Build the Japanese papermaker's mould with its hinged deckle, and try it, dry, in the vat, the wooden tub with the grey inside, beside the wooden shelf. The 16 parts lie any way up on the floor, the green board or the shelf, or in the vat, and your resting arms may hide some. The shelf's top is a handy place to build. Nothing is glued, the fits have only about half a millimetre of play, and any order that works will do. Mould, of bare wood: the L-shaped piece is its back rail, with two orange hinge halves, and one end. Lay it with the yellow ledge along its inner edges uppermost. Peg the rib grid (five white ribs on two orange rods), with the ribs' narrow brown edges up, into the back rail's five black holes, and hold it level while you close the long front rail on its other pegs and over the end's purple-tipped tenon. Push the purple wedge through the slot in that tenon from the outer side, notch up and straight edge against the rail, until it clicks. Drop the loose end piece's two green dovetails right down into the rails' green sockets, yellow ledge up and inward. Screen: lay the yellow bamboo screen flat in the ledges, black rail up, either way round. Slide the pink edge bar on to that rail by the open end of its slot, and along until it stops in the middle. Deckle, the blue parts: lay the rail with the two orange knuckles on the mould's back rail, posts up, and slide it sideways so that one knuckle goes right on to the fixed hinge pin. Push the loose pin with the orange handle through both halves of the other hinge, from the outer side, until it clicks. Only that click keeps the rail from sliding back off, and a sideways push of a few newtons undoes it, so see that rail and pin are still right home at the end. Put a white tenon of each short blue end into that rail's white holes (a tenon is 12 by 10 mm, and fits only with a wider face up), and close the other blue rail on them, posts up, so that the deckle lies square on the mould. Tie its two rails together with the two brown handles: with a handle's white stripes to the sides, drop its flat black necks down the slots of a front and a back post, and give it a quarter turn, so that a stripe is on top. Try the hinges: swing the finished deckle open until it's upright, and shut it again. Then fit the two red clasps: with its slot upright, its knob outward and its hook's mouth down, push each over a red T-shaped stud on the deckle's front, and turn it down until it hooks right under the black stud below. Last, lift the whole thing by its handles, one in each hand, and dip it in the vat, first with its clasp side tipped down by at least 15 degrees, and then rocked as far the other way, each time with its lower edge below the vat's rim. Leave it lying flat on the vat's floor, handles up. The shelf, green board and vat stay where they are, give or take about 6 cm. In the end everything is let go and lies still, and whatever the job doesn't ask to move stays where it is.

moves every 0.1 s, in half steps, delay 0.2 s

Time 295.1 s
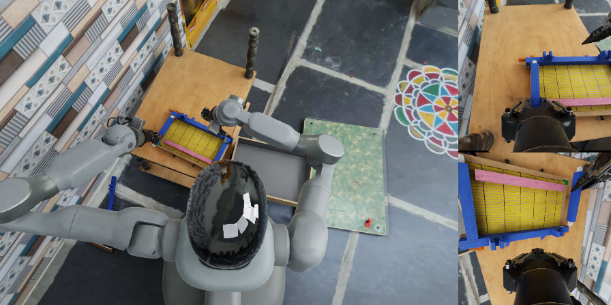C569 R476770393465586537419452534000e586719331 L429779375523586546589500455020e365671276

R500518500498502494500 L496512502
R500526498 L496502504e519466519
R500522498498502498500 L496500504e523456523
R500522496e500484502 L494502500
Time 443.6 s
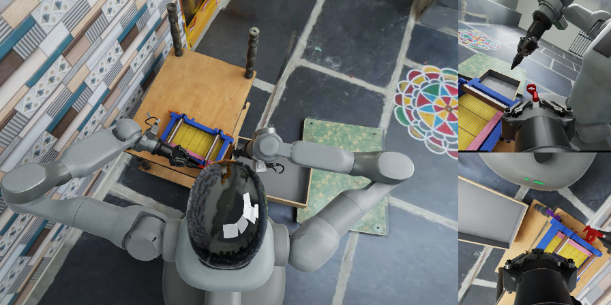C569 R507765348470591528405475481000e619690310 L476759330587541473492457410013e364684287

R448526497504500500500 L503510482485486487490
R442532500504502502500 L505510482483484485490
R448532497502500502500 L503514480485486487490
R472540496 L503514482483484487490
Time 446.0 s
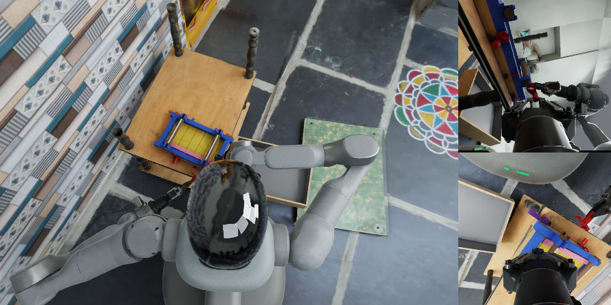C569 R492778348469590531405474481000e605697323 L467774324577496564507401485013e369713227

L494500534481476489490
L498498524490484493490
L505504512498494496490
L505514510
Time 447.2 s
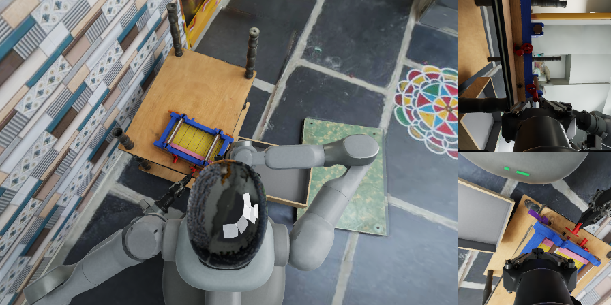C569 R492778348469590531405474481000e605697323 L466780333564500577501400499013e374722221

hold
hold
hold
R500506500 L502502506498500500490
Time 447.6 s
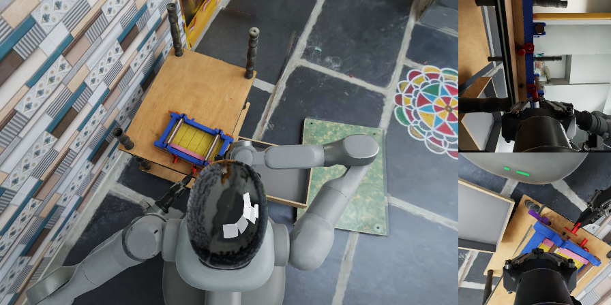C569 R492778348469590531405474481000e605697323 L467780333564500577501400499013e375723220

R500510500 L505502510
R500514500 L509498509
R500516500 L511500509498500500490
R502512498 L506498506
R502508498 L504494502
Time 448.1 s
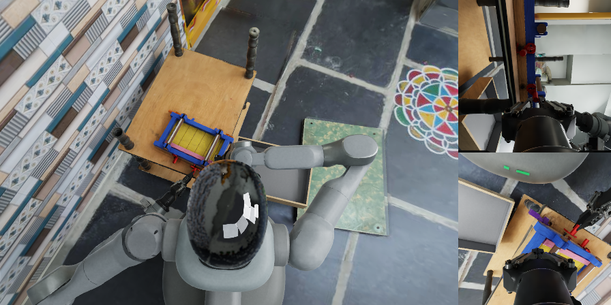C569 R491780348469590531405474480000e605698323 L467781335564502577502400501013e375724221

R502506498
R502508498
R504506498
R504506496
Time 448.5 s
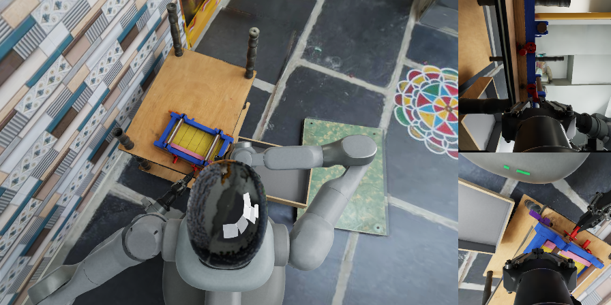C569 R491781348468590531406474480000e605699323 L468781335564502577501400501013e375724221

R504506496
R504506496
R504506496
R504506496
R504506496
R504506496
R504506496 L500500502
R504506496 L502500506500498500490
R504506496 L502500506
R504506496 L504498504
R504506496
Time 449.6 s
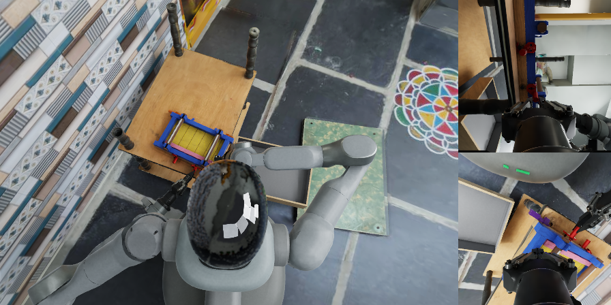C569 R491781348468590531406474480000e605699323 L468781335564502577502400501013e375725221

R504506496 L500498502
R504506496
R504506496 L500498504
R504506496 L500500504
R504506496
R504506496 L502500502
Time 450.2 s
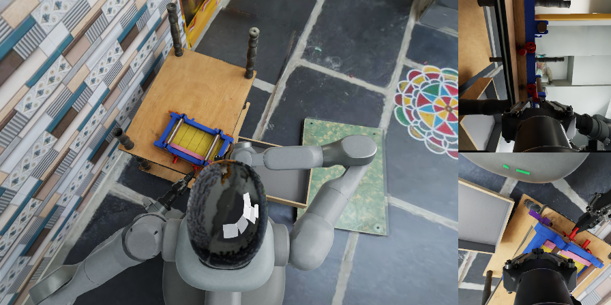C569 R491781348468590531406474480000e605699323 L468781336564502577501400501013e375725221

R504506496 L502502504
R504506496 L502500504
R504506496 L502500504
R504506496 L502500506
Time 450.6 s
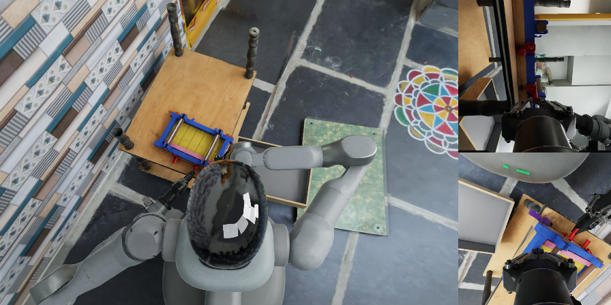C569 R491781348468590531406474480000e605699323 L469781336564502577501400501013e375726221

R504506496 L502500506
R504506496 L502500506
R504506496 L502500506
R504506496 L502500504
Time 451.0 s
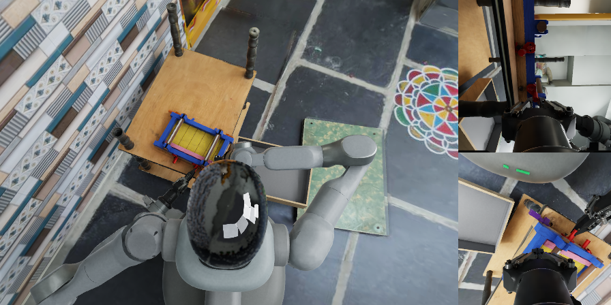C569 R491781348468590531406474480000e605699323 L469781337563502577502400501013e375726221

R504506496 L500500500
R504506496
R504506496
R504506496
R504506496 L502502500505500510490
R504506496 L502504500509500519490
R504506496 L502502500509500521490
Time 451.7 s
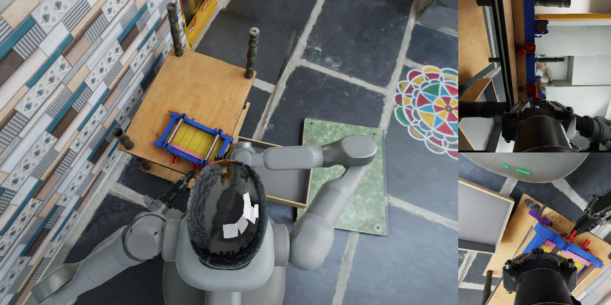C569 R491781348468590531406474480000e605699323 L469781338563502577504400500013e375726222

R504506496 L502502500510500523490
R504506496 L502502500512500523490
R504506496 L502502500512500523490
R504506496 L502504500512500523490
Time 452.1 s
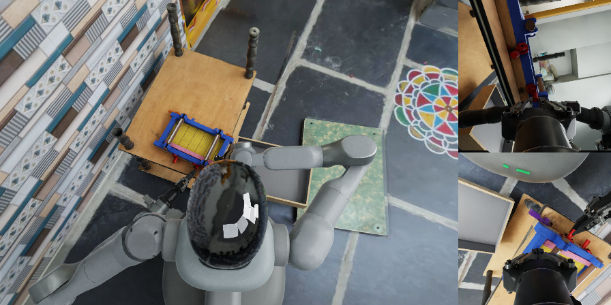C569 R491781348468590531406474480000e605699323 L470782337563507578521403492013e375725222

R504506496 L502502500512500523490
R504506496 L502502500512500525490
R504506496 L502502500512500525490
R504506496 L502502500512502525490
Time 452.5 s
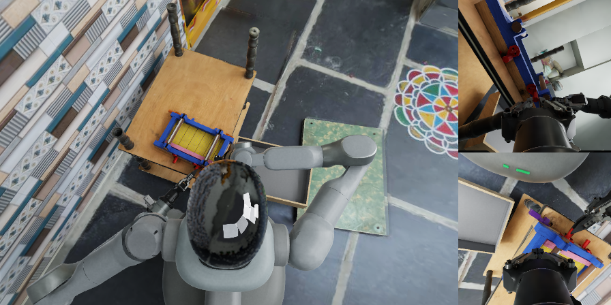C569 R491781348468590531406474480000e605699323 L470783337561512579539409484013e374723222

R504506496 L502504500512502525490e503498492
R504506496 L500504500512500525490e507500488
R504506496 L502502500512500525490
R504506496 L502502500512500525490
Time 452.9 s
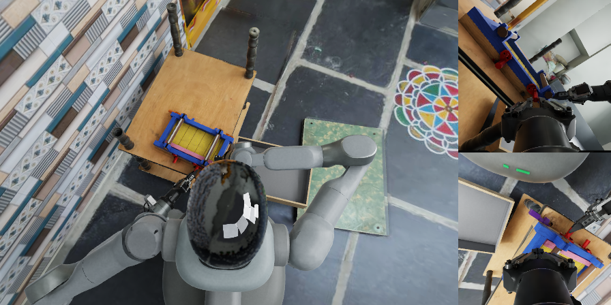C569 R491781348468590531406474480000e605699323 L470784337559516579554419476013e374722221

R504506496 L502502500512500523490
R504506496 L502502500512500523490
R504506496 L502502500512500523490
R504506496 L502502500511500521490
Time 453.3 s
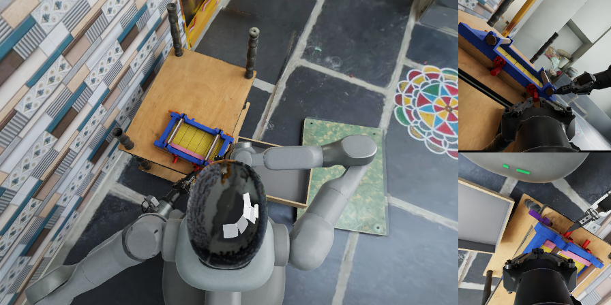C569 R491781348468590531406474480000e605699323 L469785338555520581570435469013e374722220

R504506496 L502502500511500521490
R504506496 L502502500509500521490
R504506496 L502500500509500521490
R504506496 L502500500509502521490
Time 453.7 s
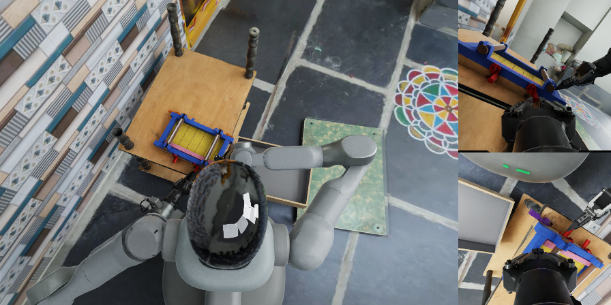C569 R491781348468590531406474480000e605699323 L469786338551523583580451464013e375723219

R504506496 L502502500509502519490
R504506496 L502502500509500519490e513508485
R504506496 L502500500509500519490e515510483
R504506496 L502500500509500519490
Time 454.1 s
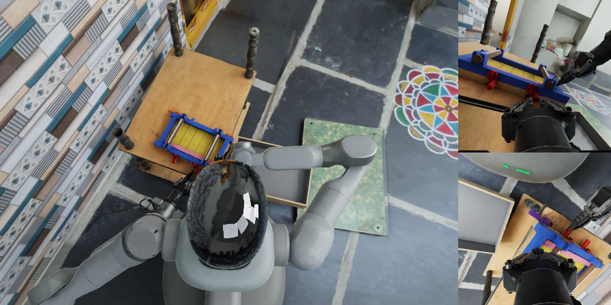C569 R491781348468590531406474480000e605699323 L468787338548525584585465461013e376723218

R504506496 L502500500509500519490
R504506496 L502500500509502519490
R504506496 L502500500509502517490
R504506496 L502500500509500517490
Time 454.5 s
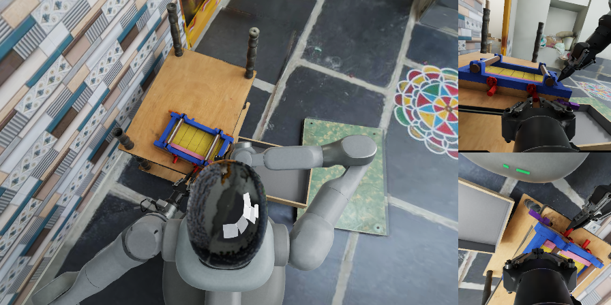C569 R491781348468590531406474480000e605699323 L468788338544526586590484459013e378725216

R504506496 L502500500509500517490
R504506496 L504500500509500517490
R504506496 L504500500509502519490
R504506496 L504500500505502510490
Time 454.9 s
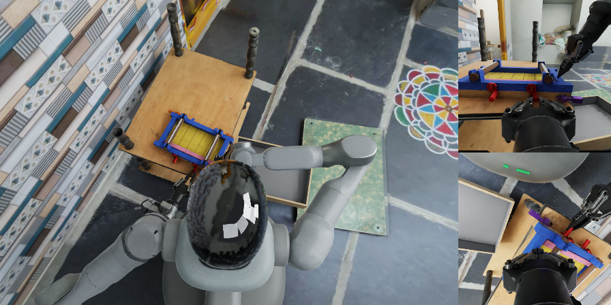C569 R491781348468590531406474480000e605699323 L467788339540526588591500459013e380726214

R504506496 L506498498
R504506496 L506498498
R504506496 L506498498
R504506496 L506498498
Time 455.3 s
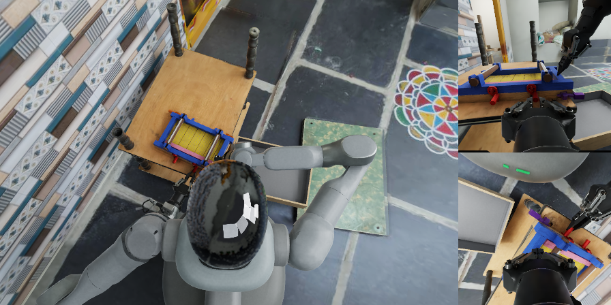C569 R491781348468590531406474480000e605698323 L467788339539526588591505459013e380727214

R504506496 L506498498
R504506496 L506498498
R504506496 L506498498
R506482494 L504498500
R507456492 L502498500
R493436512492506501500 L500500502500500500514
R478432529482512503500 L500500502500500500514
R480454531490510503500 L500500502500500500512
R472468538486512503500 L489494481
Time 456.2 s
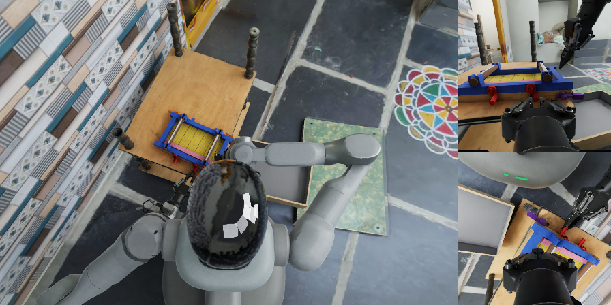C569 R491773348470592523405472487000e603695324 L467788338539526588591504458022e380726214

R460472539472514502500 L479488459
R446474558470518504500 L463484458502506506500
R442486558470518504500 L450484467507514512500
R445506550470518504500e430498533 L445486493509522517500
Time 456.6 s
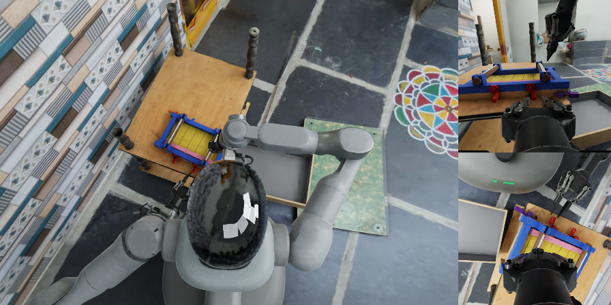C569 R485768353470595512405470499000e597693328 L465786333540526588590505457026e378719213

R447516547470518504500e430500531 L443494514507528522500
R455528545468516502500 L441488524510528523500
R455534543468518502500 L439486524510528523500e491444515
R455538541468520502500 L440480526510528523500
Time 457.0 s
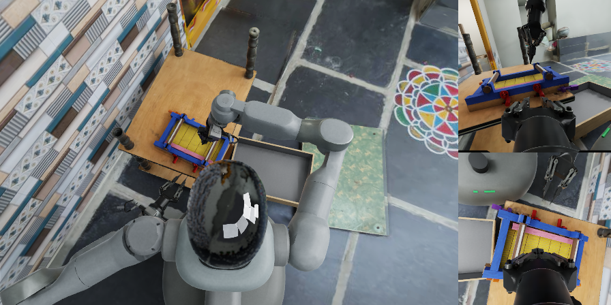C569 R473771363468594491407470520000e581695335 L454782332554526580579519441026e370701220

R454538539468518502500e421524519 L438474532512526525500
R472550528480512501500e445518512 L444470540510526523500
R491562517494506498500 L447466547510528523500e504512494
R498540502 L451462555510526523500e500530498
